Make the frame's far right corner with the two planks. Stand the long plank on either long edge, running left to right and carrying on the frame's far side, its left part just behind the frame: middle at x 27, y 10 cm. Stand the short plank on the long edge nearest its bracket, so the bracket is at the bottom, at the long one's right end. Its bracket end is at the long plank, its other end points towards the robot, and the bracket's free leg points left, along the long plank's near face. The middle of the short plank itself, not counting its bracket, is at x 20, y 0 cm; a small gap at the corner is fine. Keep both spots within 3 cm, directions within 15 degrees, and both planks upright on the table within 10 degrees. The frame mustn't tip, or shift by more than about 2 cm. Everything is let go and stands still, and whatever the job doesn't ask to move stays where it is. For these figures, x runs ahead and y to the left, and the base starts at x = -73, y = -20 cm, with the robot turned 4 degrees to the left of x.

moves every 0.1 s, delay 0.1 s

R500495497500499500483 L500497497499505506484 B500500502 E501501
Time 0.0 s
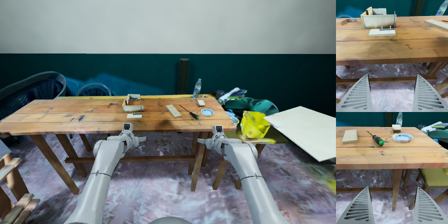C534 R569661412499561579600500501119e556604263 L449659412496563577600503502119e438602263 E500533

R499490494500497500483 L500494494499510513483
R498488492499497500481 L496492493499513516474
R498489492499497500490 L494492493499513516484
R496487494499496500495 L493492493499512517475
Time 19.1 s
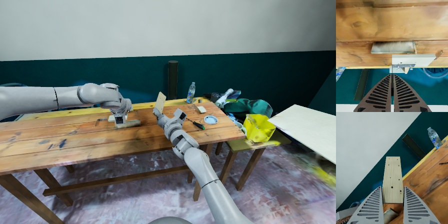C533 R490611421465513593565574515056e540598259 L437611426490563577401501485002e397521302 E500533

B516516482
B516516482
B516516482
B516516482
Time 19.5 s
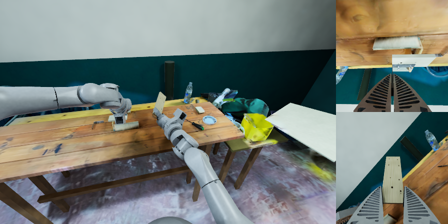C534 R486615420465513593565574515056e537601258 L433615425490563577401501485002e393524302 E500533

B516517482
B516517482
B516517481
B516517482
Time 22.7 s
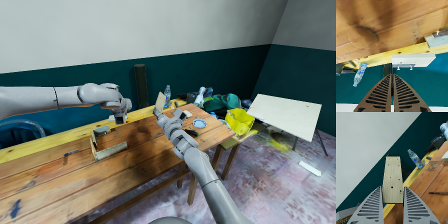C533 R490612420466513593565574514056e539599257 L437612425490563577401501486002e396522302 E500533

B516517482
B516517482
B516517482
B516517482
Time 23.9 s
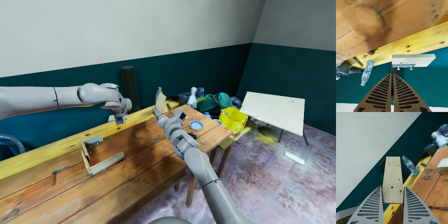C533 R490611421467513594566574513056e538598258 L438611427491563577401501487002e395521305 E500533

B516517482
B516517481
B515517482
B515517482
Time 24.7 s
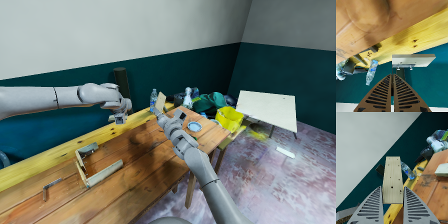C534 R489616423464513593565574515056e542603261 L436616427489563577401501484002e398526303 E500533

hold
hold
hold
hold
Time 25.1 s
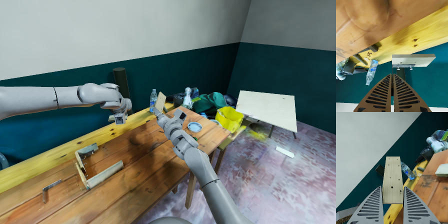C533 R488612421464513592565574515056e540598259 L435612425489563577401501484002e396521301 E500533

L497501495497495495499
L495502490495490489499
L493501490495487487499
L492502489495487486499
L492504489494487486499
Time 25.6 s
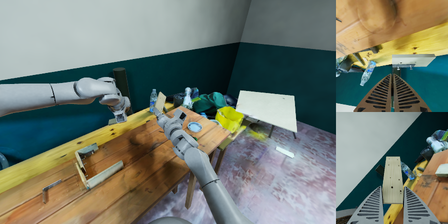C533 R488612421464513592565574515056e540598259 L433612421489571570406517469002e395520299 E500533

L491504489494487487499
L491503489494486487499
L490504489494486487499
L490504489494486487499
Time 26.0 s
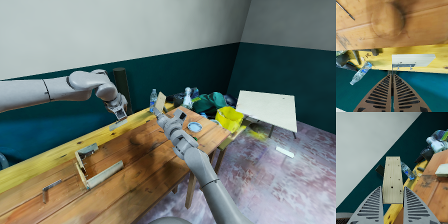C533 R488612421464513592565574515056e540598259 L432613416492578562418530451002e393520297 E500533

L489504489494486487499
L490504489495486486499
L490504489495486486499
L490504488494487487499
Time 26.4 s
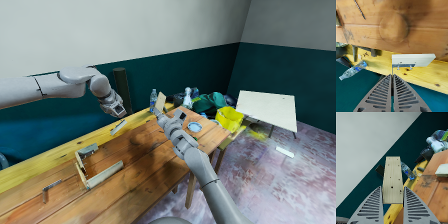C533 R488612421464513592565574515056e540598259 L430614411498584555436541435002e391519294 E500533

L490504489494487487499
L489504489494486487499
L489505489494486487499
L490505488494486487499
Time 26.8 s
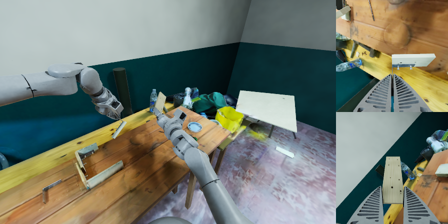C533 R488612421464513592565574515056e540598259 L428615406505588548456545422002e389519291 E500533

L490505488494486487499
L490504489494486487499
L489504489494486486499
L489504489494486486499
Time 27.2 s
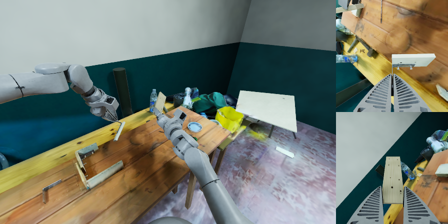C533 R488612421464513592565574515056e540598259 L426615401515589542480545413002e387519288 E500533

L489505489494486487499
L490504489494486487499
L490504489493486487499
L489505489493486487499
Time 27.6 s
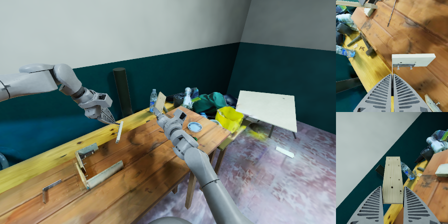C533 R488612421464513592565574515056e540598259 L424616397525589539505539408002e385519284 E500533

L490505488494486487499
L489505488494486487499
L489505488493486487499
L489505489493486487499
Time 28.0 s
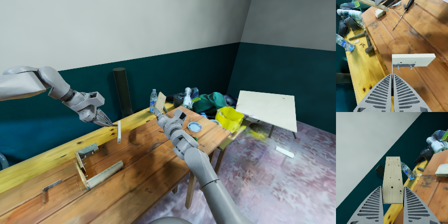C533 R488612421464513592565574515056e540598259 L422617392535586537528527408002e384519280 E500533

L489505489494487487499
L491504493496492493499
L492504493497492494499
L496502493496491491499
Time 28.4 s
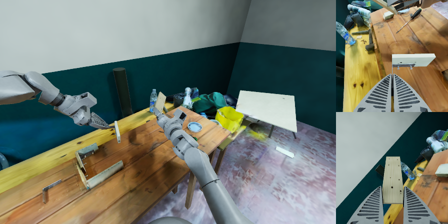C533 R488612421464513592565574515055e540598259 L420617389542583537543518412002e383520278 E500533

L494504491495492492499
L494504495497495496499
L496503495497495496499
L496503495497494495499
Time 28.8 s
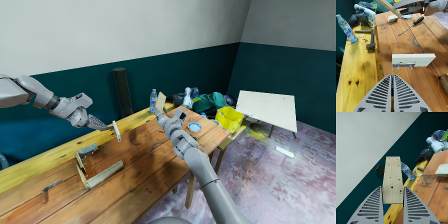C533 R488612421464513592565574515055e540598259 L419617387546580537551510415002e382520276 E500533

L494504495497494494499
L495504494497494494499
L496503494497495495499
L497503496498497497499
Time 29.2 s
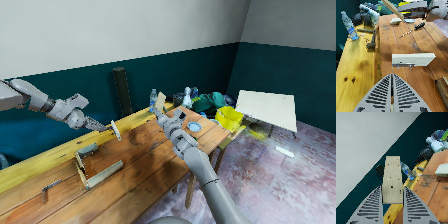C533 R488612421464513592565574515055e540598259 L418617385550578538558503418002e382520275 E500533

L497503498
L499503498
L500502498
L500502498
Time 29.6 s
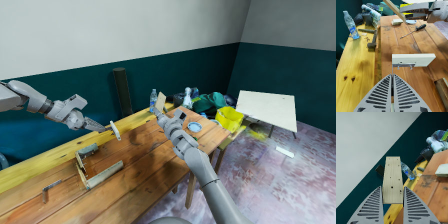C533 R488612421464513592565574515055e540598259 L417618385550578538559502419002e382521275 E500533

L500502499
L501502499
L501502499
L501502499
L501502499
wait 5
L502511504
L505521509
L507525512
L508525512501500500499
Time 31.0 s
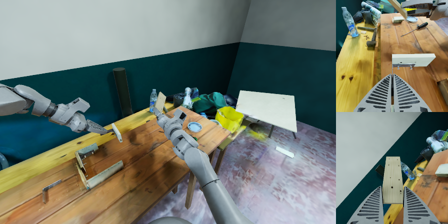C533 R488612421464513592565574515055e540598259 L418625387550578538559501419002e383523278 E500533

L508525511
L508524510
L506521509
L505519507
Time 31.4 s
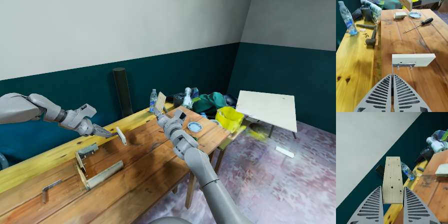C533 R488612421464513592565574515055e540598259 L421634391550578539560502420002e385528284 E500533

L503511504
L502509503
L501509504
L501507502
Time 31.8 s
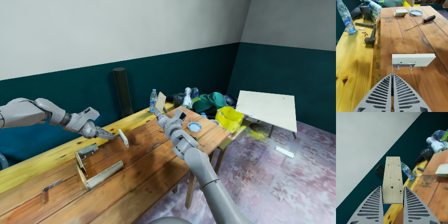C533 R488612421464513592565574515055e540598259 L422639392550578539560501420002e387531287 E500533

L500506502
L500507502
L500506502
L500505501
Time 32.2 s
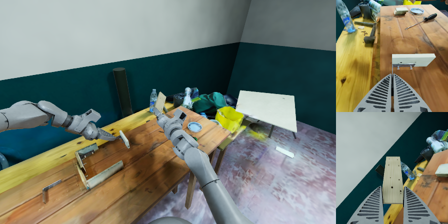C533 R488612421464513592565574515055e540598259 L423641393550577538560501420002e388532288 E500533

L499505502
L499504501
L500504501e500506498
L500505502
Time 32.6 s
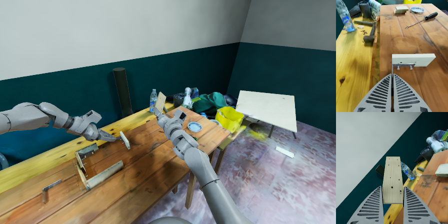C533 R488612421464513592565574515055e540598259 L423642394550577540560503420002e388533288 E500533

L499509496
L498504498
L498501499
hold
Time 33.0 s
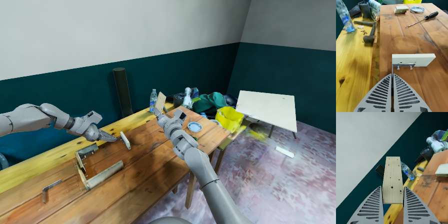C533 R488612421464513592565574515055e540598259 L423644393550577539560502420002e388535288 E500533

hold
hold
hold
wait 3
L500500501500499500523
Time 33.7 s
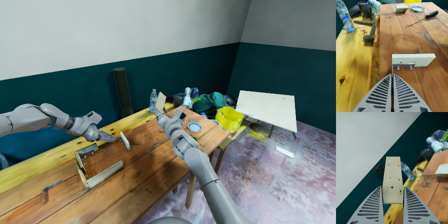C533 R488612421464513592565574515055e540598259 L423644393550578539559502420002e388535288 E500533

L500500501500499500523
L500500501500500500516
hold
hold
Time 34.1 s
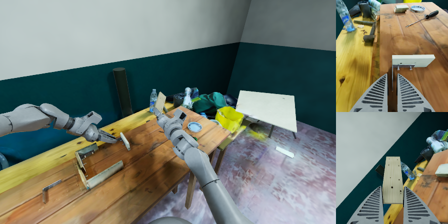C533 R488612421464513592565574515055e540598259 L423644393550578539559502420023e388535288 E500533

hold
hold
L498485499500500500522
L495471497500500500522
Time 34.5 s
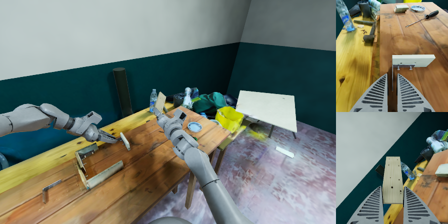C533 R488612421464513592565574515055e540598259 L423642393550578539559502419033e388533287 E500533

L492463496500499500512
L492463496
L495477498
L498492500
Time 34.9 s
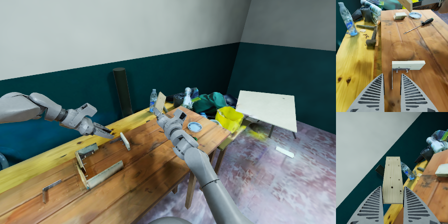C533 R488612421464513592565574515055e540598259 L420630392549578539559503420043e385528283 E500533

hold
hold
hold
L506497506500498499500e501501501
L520488523503495495500e503504505
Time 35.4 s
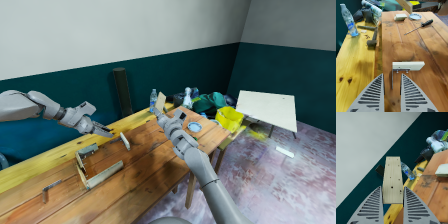C533 R488612421464513592565574515055e540598259 L420629392549577540561502420043e385528283 E500533

L539479541505491489500e506509511
L555471553506487485500e509514515
L563467557504484481500e512519517
L570468550500483478500e514524518
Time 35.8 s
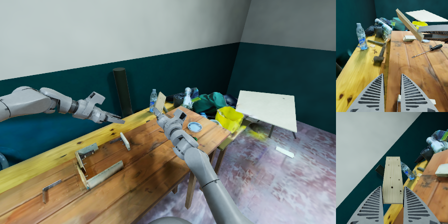C533 R488612421464513592565574515055e540598259 L439614415555561557574495433043e388532287 E500533

L570474540495483476500e515527517
L568481526491485476500e516529514
L562488513489487478500e515530511
L556494502487490480500e514528508
